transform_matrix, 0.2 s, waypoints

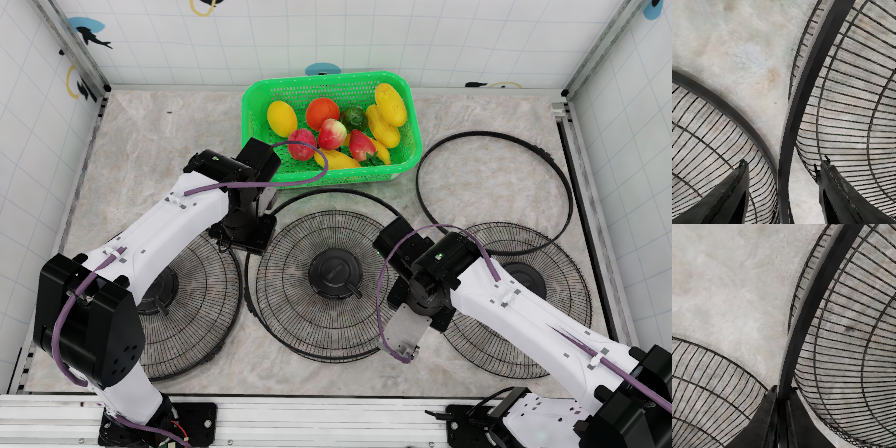R 181 -143 96, -1 0 -100, 51 86 -1, 4. L 304 154 95, -1 1 -100, -24 -97 -1, 37. Camera -1 -5 857, 42 0 -91, 1 -100 0
right matrix: -0.862 0.507 -0.012 0.181 0.507 0.862 -0.002 -0.143 0.009 -0.007 -1.000 0.096; gripper: 0.004
left matrix: 0.970 -0.244 -0.014 0.304 -0.243 -0.970 0.009 0.154 -0.016 -0.006 -1.000 0.095; gripper: 0.037

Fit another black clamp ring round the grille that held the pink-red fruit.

right matrix: -0.860 0.510 -0.013 0.181 0.510 0.860 -0.008 -0.144 0.007 -0.013 -1.000 0.096; gripper: 0.000
left matrix: 0.976 -0.220 -0.004 0.303 -0.220 -0.975 0.012 0.155 -0.007 -0.011 -1.000 0.098; gripper: 0.038
